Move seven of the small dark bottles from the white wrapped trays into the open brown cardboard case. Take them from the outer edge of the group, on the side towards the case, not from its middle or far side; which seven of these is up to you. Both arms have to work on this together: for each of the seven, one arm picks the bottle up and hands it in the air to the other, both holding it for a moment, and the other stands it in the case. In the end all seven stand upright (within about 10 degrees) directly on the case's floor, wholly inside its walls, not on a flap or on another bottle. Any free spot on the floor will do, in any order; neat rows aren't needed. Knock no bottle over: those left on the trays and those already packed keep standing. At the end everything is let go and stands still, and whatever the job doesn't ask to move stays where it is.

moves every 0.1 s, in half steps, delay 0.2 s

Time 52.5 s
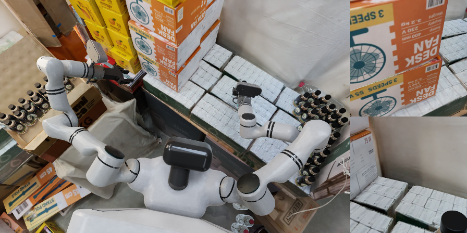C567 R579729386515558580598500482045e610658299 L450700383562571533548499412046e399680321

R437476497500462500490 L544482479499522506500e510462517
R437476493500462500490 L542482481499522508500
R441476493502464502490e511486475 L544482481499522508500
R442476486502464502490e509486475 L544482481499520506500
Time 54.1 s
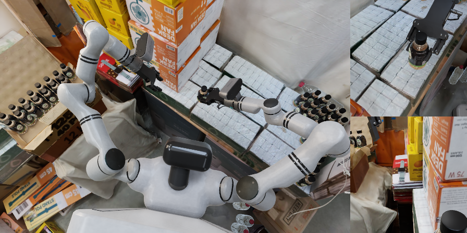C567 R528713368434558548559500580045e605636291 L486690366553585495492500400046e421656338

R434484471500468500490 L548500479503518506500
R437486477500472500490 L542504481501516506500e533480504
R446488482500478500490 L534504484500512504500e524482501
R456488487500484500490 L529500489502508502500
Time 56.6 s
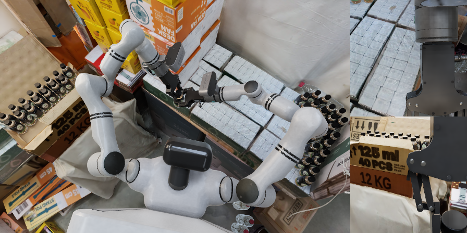C567 R502707360421558522527500596045e595637303 L504694359545588486470500405028e436651341

L500500498500500500476
L500500498500500500476
hold
hold
hold
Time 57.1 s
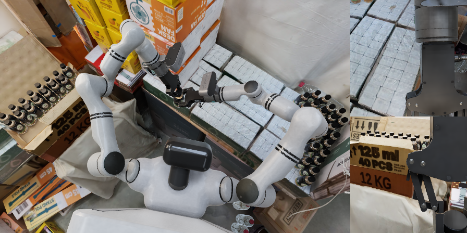C567 R502707359421558522527500596045e595637303 L504694359545588486470500405025e436651341

hold
R502498500500500500520
R502498500500500500520
R520500498502502500517 L486498504
R540504494 L474498505500498500490
R558508500500510500500 L460496506500490500490
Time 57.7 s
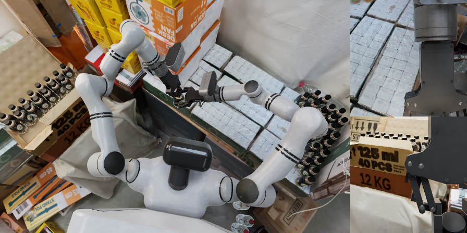C567 R503706360421557522527500596061e595636302 L504694359545588486470500405025e435651341

R567508505498518500500 L452496505502486500490
R572508514498524498500 L446496506502480500490
R573510520500528498500 L444494504500474500490
R569512524500532500500 L444494502500472500490e430490466
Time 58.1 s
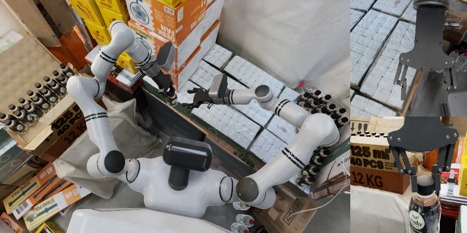C567 R513707360423557529535500594063e601636296 L496694359545588489477500403025e428652339

R570512528500536500500 L444494500502470500490e429490460
R566512533500538498500 L446494500502468500490
R564512535500538498500 L447494498502468500490
R562514535500536498500 L449496498502468500490
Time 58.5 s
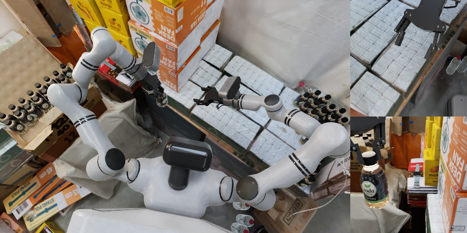C567 R527709366432557546557500582063e605635289 L485693359546589498498499400025e414651332

R560514536500538500500 L449496498502468500490
R556514534500538500500 L451496497500468500490
R556514534498538500500 L453494495500468500490
R554512532500538498500 L455494495502468500490
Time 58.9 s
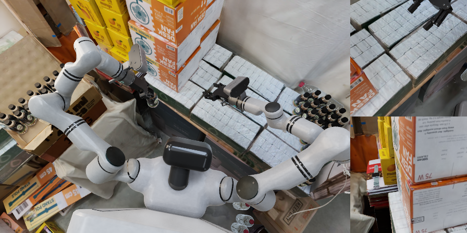C567 R539711374448557564577500564063e607634286 L475692357546589509521500402025e403649323

R552514530500538498500 L455496495502470500490
R549514527500536500500 L455498495500470500490
R551514526500536500500e514536519 L455498495500468500490
R553516522498536500500e516544520 L457496495500468500490
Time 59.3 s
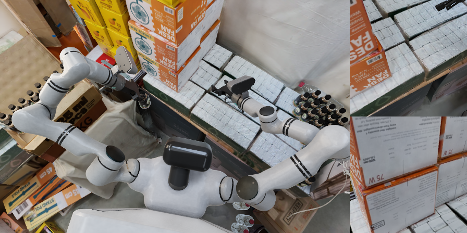C567 R551713382468557576592500539063e606635287 L466691356543588520542500409025e396646312

R562528513494540503500 L455498495500468500490
R558522512498538498500 L457498493500468502490
R554516512498536498500 L457500493500468502490
R553514510498536500500e497536530 L455500493500468502490
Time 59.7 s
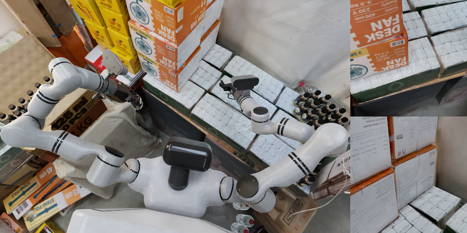C567 R564715387491557582599500511063e608641292 L457690354538588529562500421025e392644302

R557510510500536500500e497542530 L457500493500468500490
R564520499498538500500 L459498493500470500490
R564516497498538498500 L459498493500470500490
R562512493500536498500 L459498495500470500490
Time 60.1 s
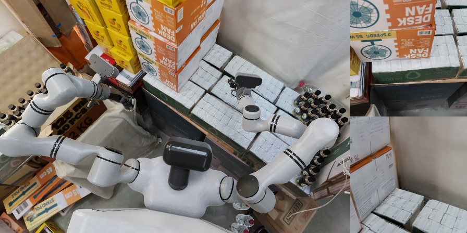C567 R576717389513557581599501483063e606647298 L449689352529588537578500438025e390646297

R563512489500536498500 L459498495500470502490
R564512481498536498500 L459498493500468502490
R562510475498536500500e494526517 L459498493500470500490
R557512467500536500500e494530517 L459496495502470500490
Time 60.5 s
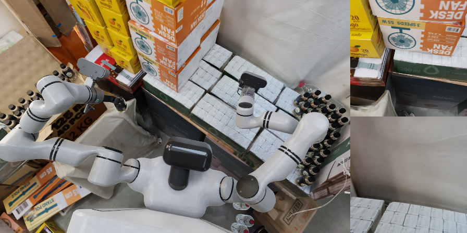C567 R590719387535557574590500457063e603650303 L441689350520588542590500457025e388647294

R554518460498538498500 L457496495502470500490
R545516455498536498500 L457496495500470502490
R541512455500536500500 L457498495500468502490
R539512451498536498500 L459496495500470502490
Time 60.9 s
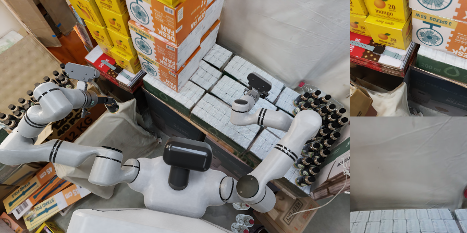C567 R602721380555557561574501433063e600654307 L432688348510588546598499479025e388648292

R535512450498536498500 L457496495500470500490e501488476
R532512446498536500500 L457494495502470500490e501486472
R532512444500538500500e489530513 L455496495500468500490
R528512445500538498500e489530513 L455498495500468502490
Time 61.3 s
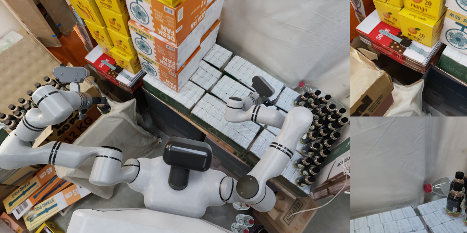C567 R610723370569557544553500415063e596657311 L424688347500588547600499501025e388646289

R528518441498536498500 L455496497500468502490
R525516439498536500500 L455496497500470502490
R527514439498538500500 L453494497500470500490
R525512437498536498500 L453494497500468500490e506484477
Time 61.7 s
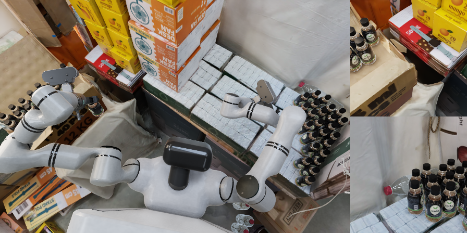C567 R616725359578557526531501405063e594661313 L416687346490588546598500521025e388645286

R523514437498536498500 L454496499502468502490e507480475
R521514435498538500500e494496503 L452498499500468502490
R521514435500538500500e498490500 L452496499500468500490
R521510439500536500500 L450496502500468500490
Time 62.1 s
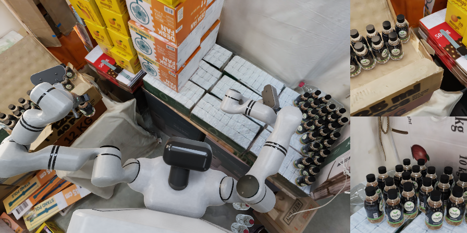C567 R622728344582557500499500400063e593665314 L406687345479588542589500546025e389642283

R521510435498536500500 L450496502500470502490
R520512431498538500500 L450496504500470502490
R519510437500534500500 L452496505500472502490e511478491
R513506458500522498500e504488498 L466496506502482502490e511482491
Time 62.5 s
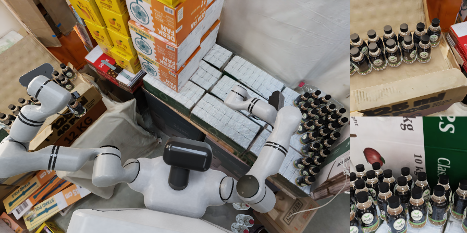C567 R625730331579557477472500404063e594664314 L396686345470589535576500564025e390639282

R510506467500518498500e500486498 L470498505500484500490
R507506473500518500500 L471498507500482500490
R511504473500516500500 L471496507502484502490
R508502481500510500500 L483496506502492502490
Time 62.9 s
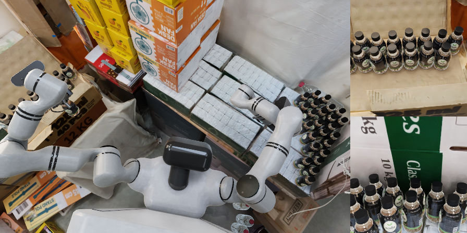C567 R628732322574557464456500410063e595664313 L389686345465589531566500575025e392636281

R506502483500508500500 L486498504500494500490
R506502483500508500500 L489498505
R508502483500508500500 L489498505500496502490
R508502483500508498500 L491498505502494502490
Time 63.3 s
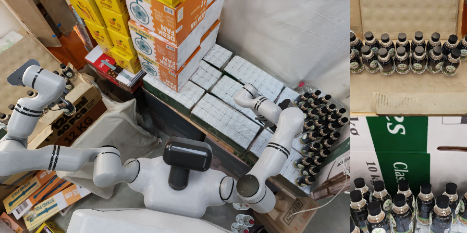C567 R628732319571558459449500414063e596664312 L386686346463589529562500579025e393635281

R506502483498510498500 L490498503
R506502483498508500500e500494500 L488498503500496500490
R505502489e500492500 L490498503
L494498505
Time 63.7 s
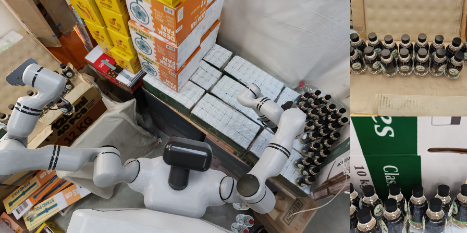C567 R630733315567557453443500418063e597665311 L384686346462588527559500581025e393634281

L498498504
L498498502
hold
hold
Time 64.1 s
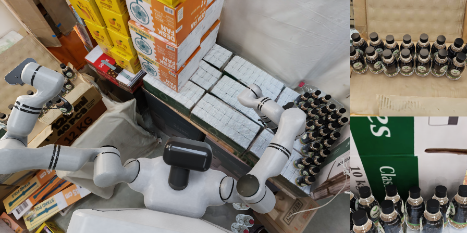C567 R630733314567557453443500418063e598664311 L383686347462588527558500581025e394634282

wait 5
R506506495500502500494 L483498508
R509510493500502500494 L467498514
R515512488500502500495 L450498520500502500490
R519514486 L440498525
R522518483 L436498525502502500490
R524520483 L436498525502504500490
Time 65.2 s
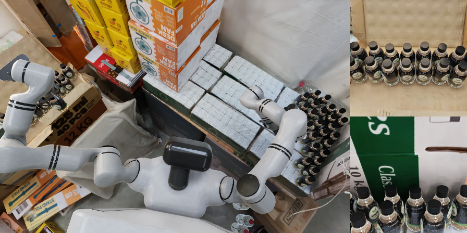C567 R632735312567557452442500418058e599665310 L376685350463588528560500580025e394633281

R524522481 L437502527500504500490
R526522481 L439506527
R526522481 L445520526502502500490
R526520481e522520479 L450534524502504498490
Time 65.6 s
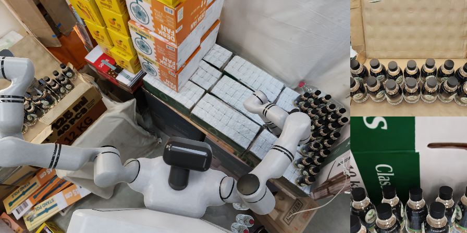C567 R637739309567557452442500419057e602666307 L362686355463588529562500578025e395631283

R524522479e522524479 L468550516
R526522477 L483556514502500498490
R524522481 L497566506500502496490
R526520481 L500566504
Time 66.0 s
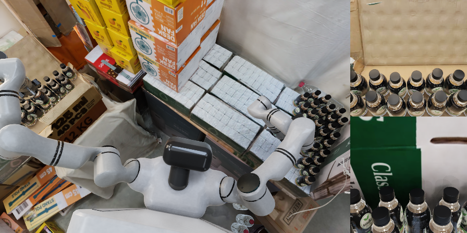C567 R642744305567557452442500419057e606670304 L352694359465589530564499577025e398628285

R524520481 L507566505502502496490
R520518484 L506560503
R513512489e512520485 L507536507e482522500
R509508493e510518485 L507528511502502498490e478528498
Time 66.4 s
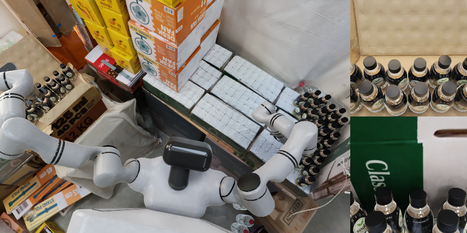C567 R647747302567557452442500419057e609671301 L352707359467590529564498577025e399627286

R507508489 L505532506
R505506493 L507532505500502496490
R506506495 L505524506
R506504497 L504518504
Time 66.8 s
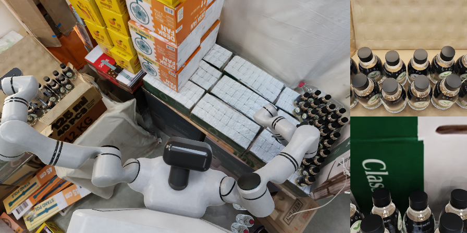C567 R649750300567557452442500419057e610674299 L352716359468590529564498577025e395631286

R504502496 L504514502
R504504498 L502514502
R506504495 L500516500
R506504495 L502516502
